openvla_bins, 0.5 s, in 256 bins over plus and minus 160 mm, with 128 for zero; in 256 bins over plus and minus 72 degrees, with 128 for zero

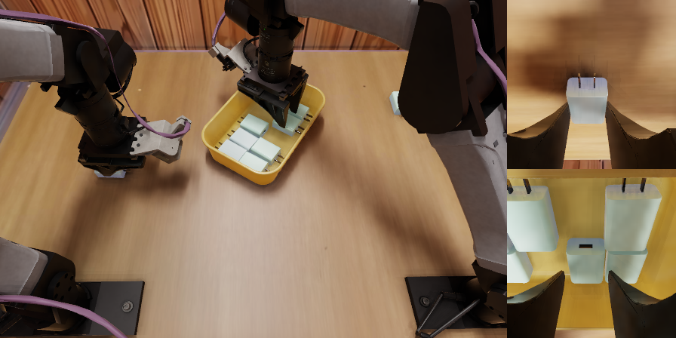R 64 -110 608, -2 51 86, 54 -72 43, 44. L -262 -10 562, 0 51 86, -3 86 -51, 35. Camera 504, 1 -51 -86

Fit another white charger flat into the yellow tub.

127 115 116 130 126 128 111 129 125 126 129 128 128 64
